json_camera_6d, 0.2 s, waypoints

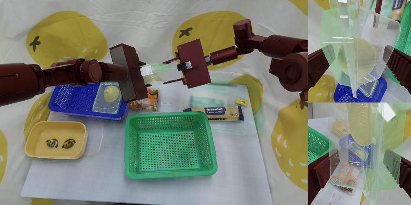R 40 -111 790, -93 24 29, -26 -97 0, 65. L -32 -95 717, 34 -10 94, 26 96 1, 69. Camera 890, 0 -52 -86
{"right": {"position": [0.040, -0.111, 0.790], "rotation": [-0.280, 0.072, -0.957, -0.255, -0.967, 0.002], "gripper": 0.065}, "left": {"position": [-0.032, -0.095, 0.717], "rotation": [0.904, -0.244, -0.352, 0.263, 0.965, 0.006], "gripper": 0.069}}

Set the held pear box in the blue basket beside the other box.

{"right": {"position": [0.040, -0.111, 0.790], "rotation": [-0.280, 0.072, -0.957, -0.255, -0.967, 0.001], "gripper": 0.032}, "left": {"position": [-0.032, -0.095, 0.717], "rotation": [0.904, -0.244, -0.352, 0.262, 0.965, 0.006], "gripper": 0.028}}
